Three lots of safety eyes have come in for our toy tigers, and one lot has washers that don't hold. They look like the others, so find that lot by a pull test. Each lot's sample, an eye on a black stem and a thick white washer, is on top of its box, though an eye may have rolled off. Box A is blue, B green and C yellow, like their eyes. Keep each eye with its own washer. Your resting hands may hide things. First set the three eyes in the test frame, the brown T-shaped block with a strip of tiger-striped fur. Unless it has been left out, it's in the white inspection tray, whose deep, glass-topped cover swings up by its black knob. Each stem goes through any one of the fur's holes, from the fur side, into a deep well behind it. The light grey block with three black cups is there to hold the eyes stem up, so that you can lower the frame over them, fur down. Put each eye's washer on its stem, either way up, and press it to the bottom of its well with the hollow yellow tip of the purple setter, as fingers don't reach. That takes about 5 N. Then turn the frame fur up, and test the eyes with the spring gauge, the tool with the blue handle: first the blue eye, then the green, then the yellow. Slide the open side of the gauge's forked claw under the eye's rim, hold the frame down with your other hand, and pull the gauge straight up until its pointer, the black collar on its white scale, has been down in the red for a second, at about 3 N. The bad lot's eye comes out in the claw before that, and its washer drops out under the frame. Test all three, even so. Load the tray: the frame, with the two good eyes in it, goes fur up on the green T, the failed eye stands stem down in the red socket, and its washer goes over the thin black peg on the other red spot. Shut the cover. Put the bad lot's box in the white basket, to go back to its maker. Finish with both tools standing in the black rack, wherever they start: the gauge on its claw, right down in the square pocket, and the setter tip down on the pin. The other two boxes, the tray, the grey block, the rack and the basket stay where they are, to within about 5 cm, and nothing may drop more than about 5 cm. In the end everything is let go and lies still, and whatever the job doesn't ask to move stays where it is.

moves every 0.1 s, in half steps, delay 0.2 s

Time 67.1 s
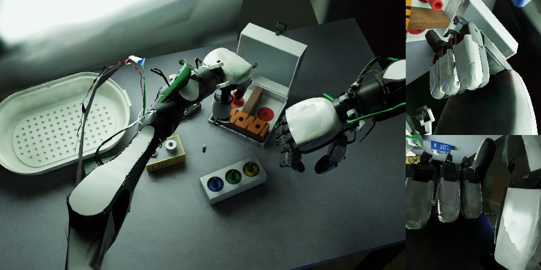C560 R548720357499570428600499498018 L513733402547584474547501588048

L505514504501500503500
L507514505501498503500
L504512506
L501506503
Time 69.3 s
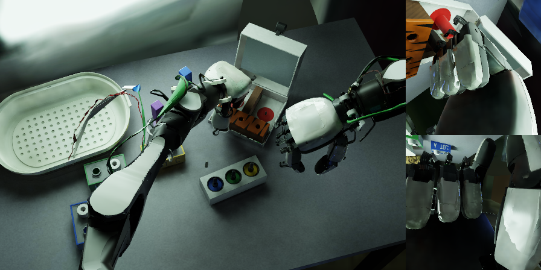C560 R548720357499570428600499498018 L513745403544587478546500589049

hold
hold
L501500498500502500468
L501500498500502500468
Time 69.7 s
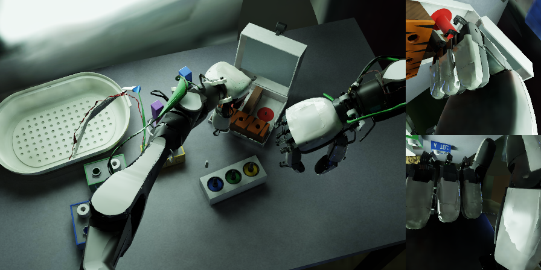C560 R548720357499570428600499498018 L513745403544587477546500589049

L500500500500500500477
L500500500500500500486
L500500500500500500486
L500500500500500500486
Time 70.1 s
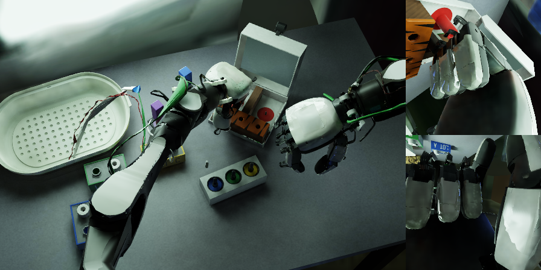C560 R548720357499570428600499498018 L513745403544587477547500588037

L500490500
L500480500
L497468501
L498454506
R496494501506498506505 L497442508
R490488499513496511505 L495436507
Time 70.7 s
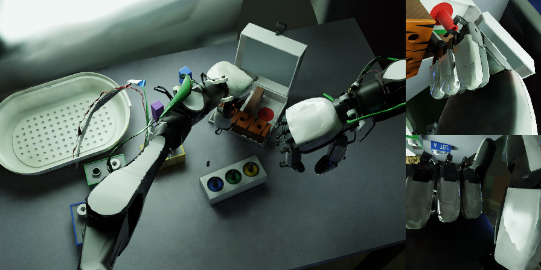C560 R548720357499570428600499498018 L514741402544586476546501589037

R485480495519496517508 L492440493496500494490
R481474493526494522508 L488446479486498486490
R482470491526496524510 L483458469478496479490
R482472490526496524509 L481466464476494479490
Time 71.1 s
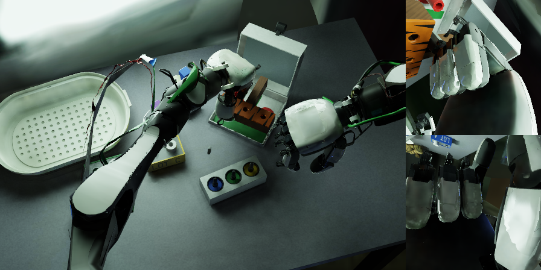C560 R545717357493579439599511504021 L515731400550582472546503589037

R484472492526496524510 L484468461473492476490
R482472490524494523509 L486466461473494476490
R482472490524494523510 L490466463473494474490
R482474490524494523508 L490466463471492473490
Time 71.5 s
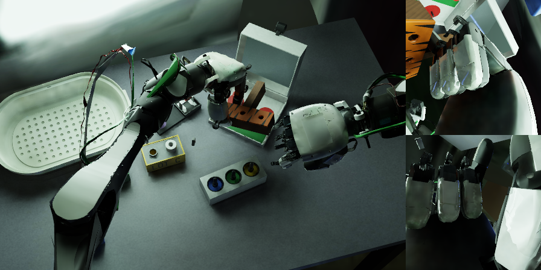C560 R540711356481588456596526512027 L513726392562567460544513589037

R481474489524494523510 L491466461471492473490
R481474489523494525509 L489466460471492473490
R481474489525494526510 L489466460471492473490
R481476489524494523509 L487468459471492473490
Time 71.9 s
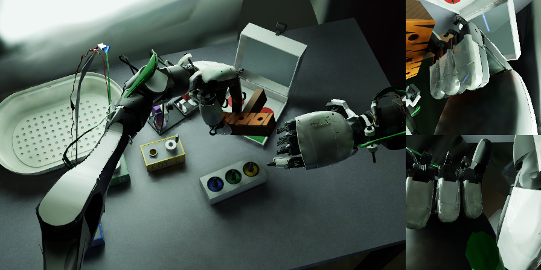C560 R536706355468591473589539524033 L512720384574546451543523587037

R479476488524492523510 L489470458471492473490
R479476488526492524509 L489470458471492473490
R479476488524492523510 L491470459471494473490
R477478486523492525509 L491468459471494473490
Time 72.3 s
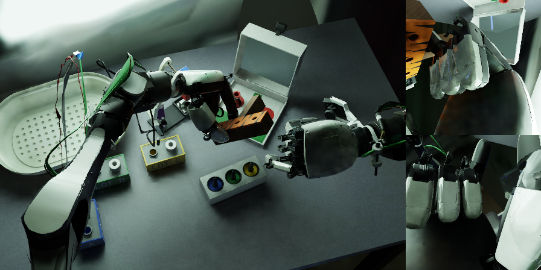C560 R532701355454588491581546537039 L510715376583522449543532584037

R476476489525492526510 L492468457471492473490
R477478488524490523509 L492468457471492473490
R476478489524490523510 L490470456471492473490
R476478489526492524508 L489468458471492473490
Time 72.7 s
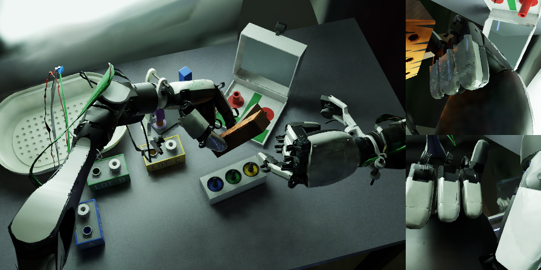C560 R528695353439579504570551550045 L509710367587498451546541579037

R475480491526492524510 L490468456470494470490
R474480491526490524509 L492468457470494470490
R475488498516492516508 L493474466478494477490
R480496502506496508507 L495480477486496486490
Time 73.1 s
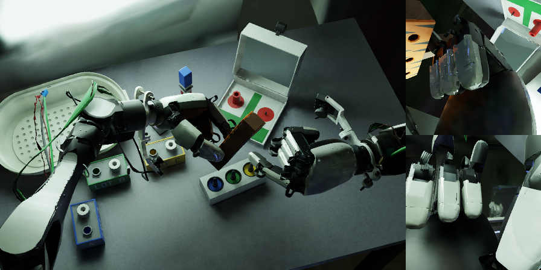C560 R523691352427567515559550564051 L508705359586472457551547572037

R483498507502498505506 L496482486489496490490
R485498507503498503505 L496484488491496488490
R487498508 L496486486491498488490
R487498508503500503500 L496486486489498490490
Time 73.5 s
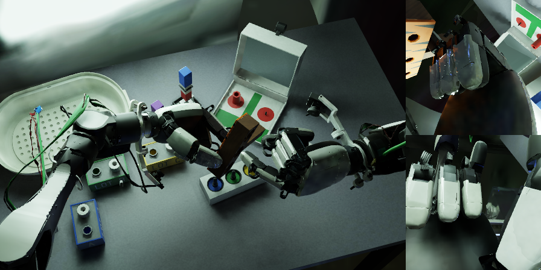C560 R520690352424563516555551567053 L508703356585463462553549570037

R490498505 L499486491492498493490
R495500502 L499490496
L500492500
L499492502
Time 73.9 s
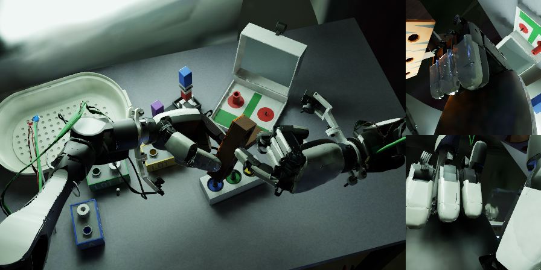C560 R518689353423562516554551567053 L507702354584458464554550568037

L499494502
L499494502
L500494500
hold
hold
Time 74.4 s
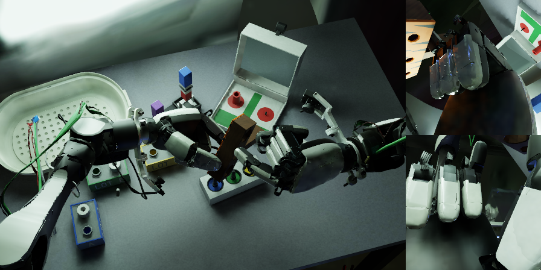C560 R518689353423562516554550567053 L507701354583458465554550568037

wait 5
R495502502502500501500
R490504503503502503500
R482504509
R481506510
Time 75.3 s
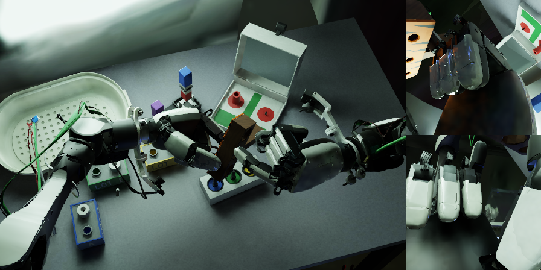C560 R518689354422560517554550568053 L507701354583457465554550568037

R483502513
R489502507
R492500506
R489500507
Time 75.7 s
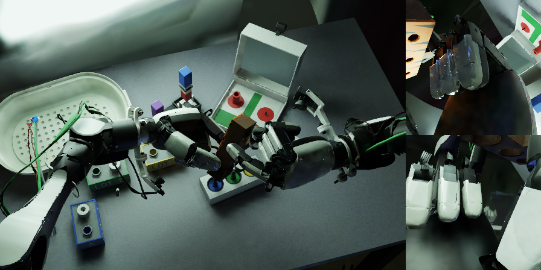C560 R515690356422560518554550568053 L507701354583457465554550568037

R487500508
R486502510
R492502506
R495502502
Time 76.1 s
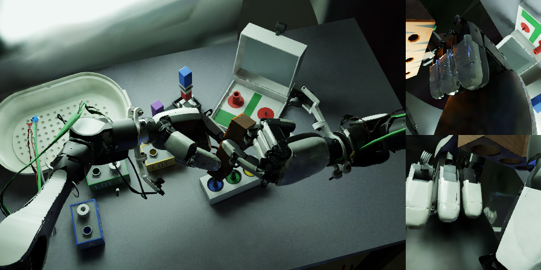C560 R513690357422560518554550567053 L507701354583457465554550568037

hold
hold
hold
hold
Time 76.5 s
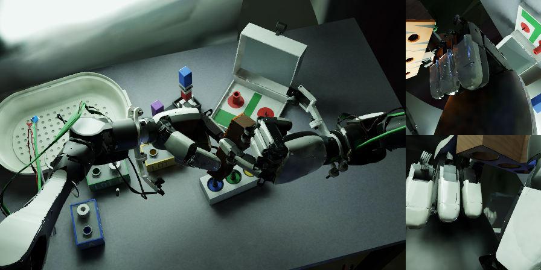C560 R512690358422560518554550568053 L507701354583457465554550568037

R502500501500500500463
R500500500500500500463
R500500500500500500474
R501502503499502497487
R501502503499502497486
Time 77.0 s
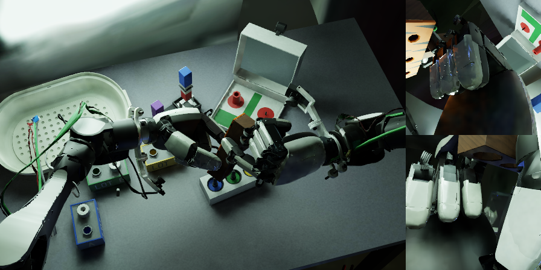C560 R511690357421559517553551568036 L507701354583457465554550568037

R501502503501502498486
hold
hold
hold
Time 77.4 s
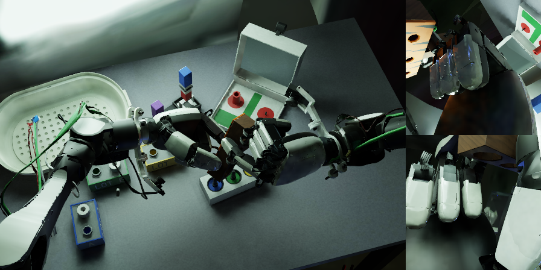C560 R511689357421559517553551568036 L507701354583457465554550568037

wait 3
L500500500500500500521
L500500500500500500521
L500500500500500500517
L500500500500500500510
R499498496 L501500498500500500507
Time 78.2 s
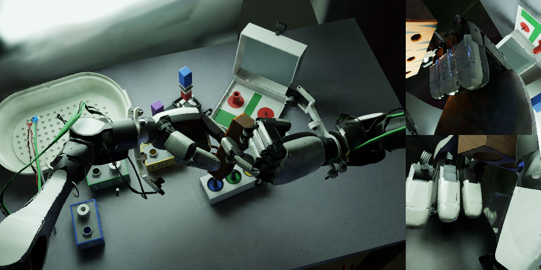C560 R512690358422560518555550567036 L507701354584458465554550568045

R499498496 L501500498500500500505
R499498496
hold
R501504498491504501490 L485502512
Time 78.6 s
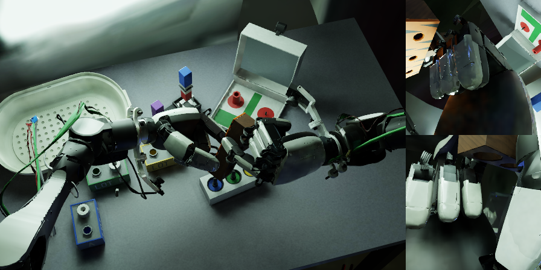C560 R512690357422560518554550567036 L507701354583457465554550568047

R502510501484508498490 L471502524
R503520503474516495490 L452506534505502504496
R505526504470520494490 L433508540510500508500
R509530505467522492490 L422520523523502514500
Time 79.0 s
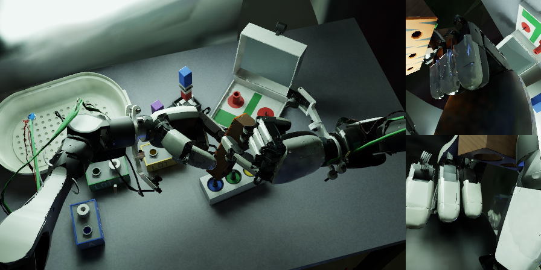C560 R511691358423561516557557559036 L504701356582457462556549566048

R511530510467524492490 L416530502531504521500
R506516506466524499490 L426534487532508524500
R502516501468522499490 L430534482532510524500
R502518501466522499490 L431532484532508524500
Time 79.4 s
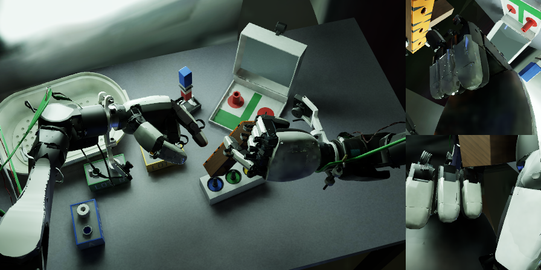C560 R514698360430570513569563535036 L490704358584474453554541573048

R502518501466522499490 L429532486532506524500
R502518501466522499490 L428532483532506524495
R502518501466522499490 L428532481530508523495
R502518501466522499490 L429534479530508523495
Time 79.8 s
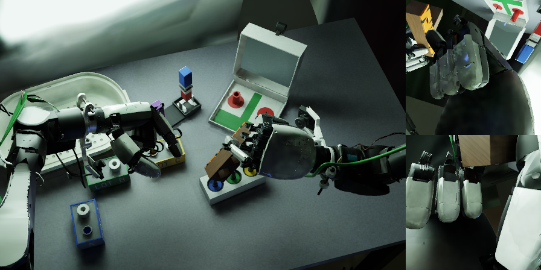C560 R515703361434575508575565509036 L477710355583499444554530579047

R500516500468522499490 L430534482532508524500
R499516502468522499490 L429532479533508522500
R499516502466522499490 L429530479531506521500
R499516502466522499490 L429530479530506523500
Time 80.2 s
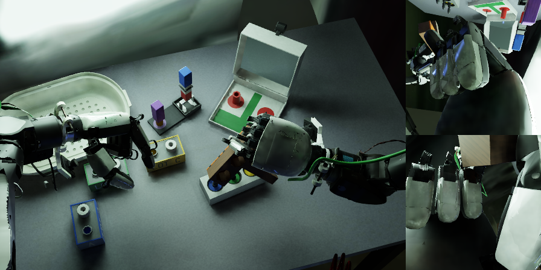C560 R517708363437578502576562483036 L465716352577525441556519581043

R499516504468522499490 L429530479530508523500
R497516503468522499490 L429530479531508521494
R497516501468522499490 L430532477531506521494
R497516501466522501490 L430532475530506523494
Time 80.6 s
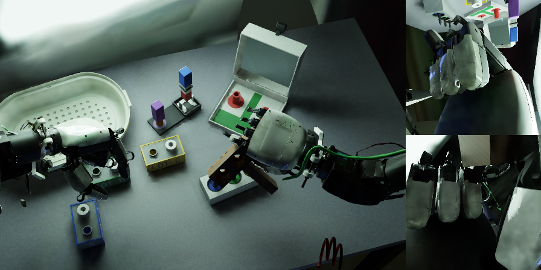C560 R518713364439579494573553458036 L452721348567549445559508580042

R497518501466522499490 L430530475528506523500
R499518504466522499490 L446538479522504516500
R497518501466522499490 L461546484513502511500
R499518504468522499490 L479534488504502506500
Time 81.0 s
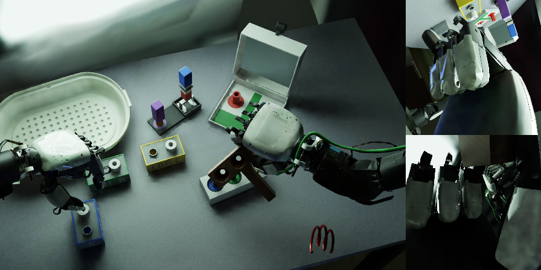C560 R519717365440579486566539436036 L440727345557569455563499578037

R497518503468522499490 L496518494
R498518506466522499490 L500508500
R498518506466522499490 L498506499
R498520506466524499490 L496506499
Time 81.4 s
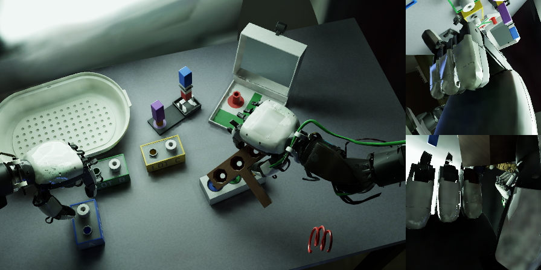C560 R520722365439576477557522421036 L438731344556570456564498577037

R496520505468522499490 L496506499
R493512502478514501490 L498506499
R493510502489508500490 L498504499
R496510501496504501490
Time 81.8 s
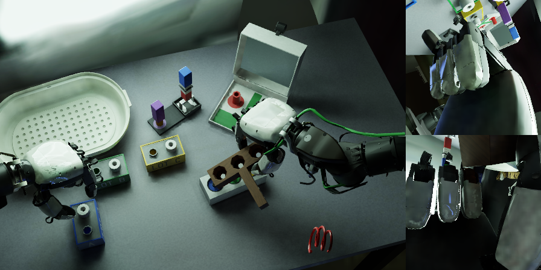C560 R520726366437572471545504411036 L438731344555570456564498577037

R496514501496502501490
R497514501496502499490
R499516502496504499490
R500518500
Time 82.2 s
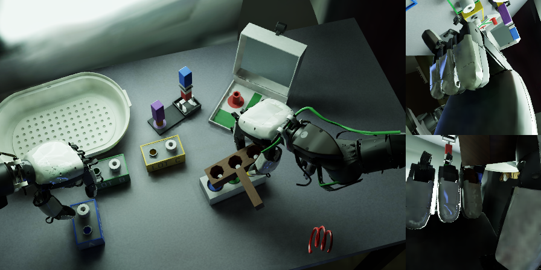C560 R519727366436571470543501410036 L438731344555570455564499577037

R502512501
R500506500
hold
hold
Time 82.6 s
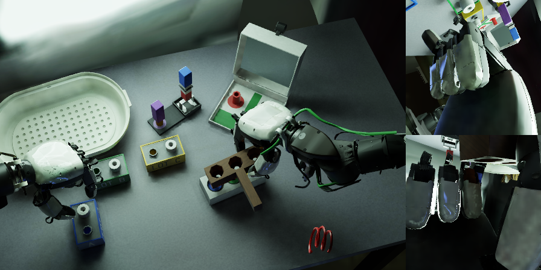C560 R520729366435570470542500409036 L438731344555571455564499577037

hold
hold
R496502499495500513490
R494502498490498528490
R502502501496496518490
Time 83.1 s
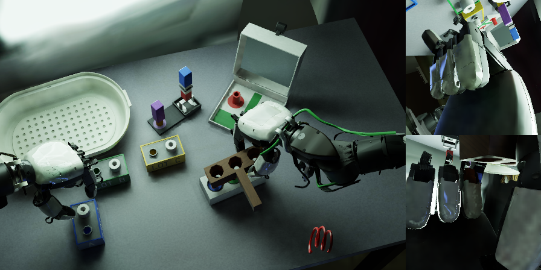C560 R518730366433567469541500409036 L438731344555571455564499577037

R511500510
R504496508
R499496504
R499496502
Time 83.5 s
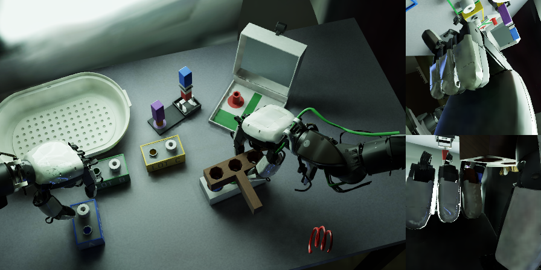C560 R519731365429562466544501410036 L438731344555571455564499577037

R497496501
hold
hold
R499502504
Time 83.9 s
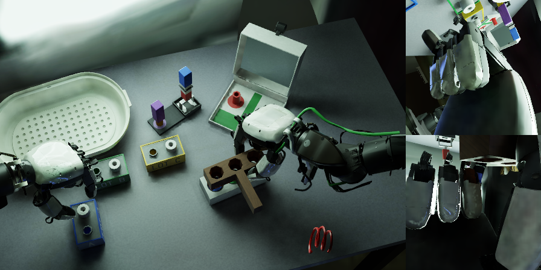C560 R519731365429562466543501410036 L438731344555571455564499577037

R498508506501500504490
R499514504
R501520503
R499518497
R499516497
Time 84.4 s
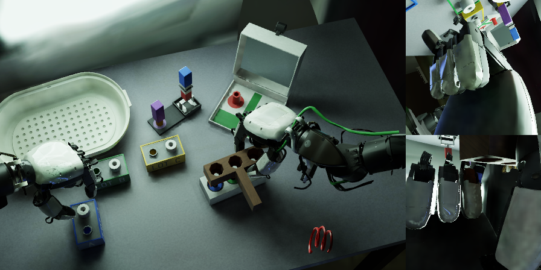C560 R519732367427560467542502409036 L438731344555571455564499577037

R501520496
R502522494
R500500500500500500490
R500500500
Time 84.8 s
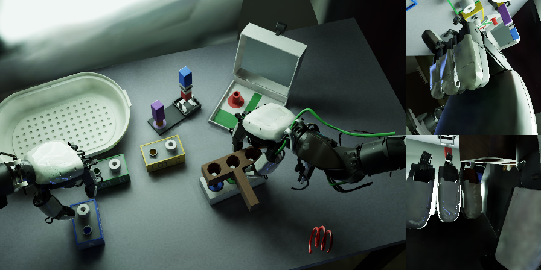C560 R518732368425558469542505409036 L438731344555571455564499577037

hold
R501504498
R501504496
R503500497
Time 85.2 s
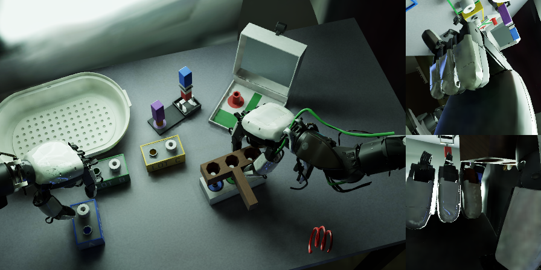C560 R517732368425558468542504409036 L438731344555571455564499577037

R501494498
R501482498
R502474501
R500466500
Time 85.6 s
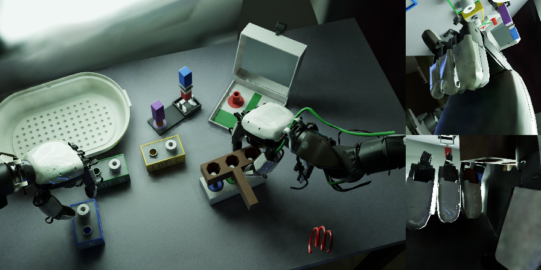C560 R518732368427560468543504410036 L438731344555571455564499577037

R499464504
R499482502
R499500502
R500512500
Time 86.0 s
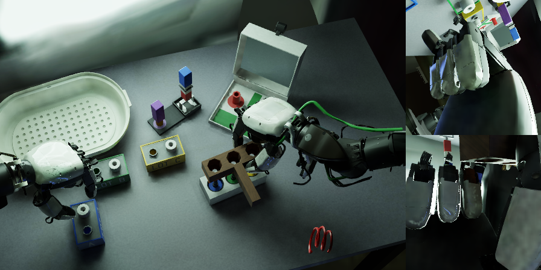C560 R518727368427560468543504410036 L438731344555571455564499577037

R500512500
R498506499
hold
hold
